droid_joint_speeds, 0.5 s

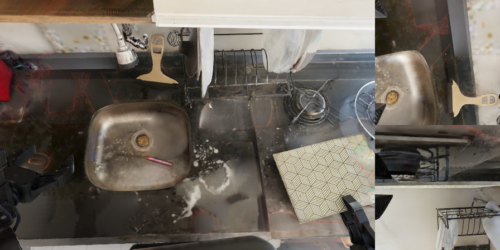R joints -27 -86 114 -96 12 11 -90, 231 -457 84, 98 22 0, 0 0 100, 21. L joints 20 8 29 -152 -14 70 -57, 367 330 163, 76 -24 -60, -28 -96 4, 103. Camera 144 8 845, 39 -3 -92, -2 -100 2

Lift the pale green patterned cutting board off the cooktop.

[0.24, 0.00, -0.25, 0.01, 0.02, 0.00, 0.00, 1.00, 0.00, 0.00, 0.00, 0.00, 0.00, 0.00, 0.00, 0.00]
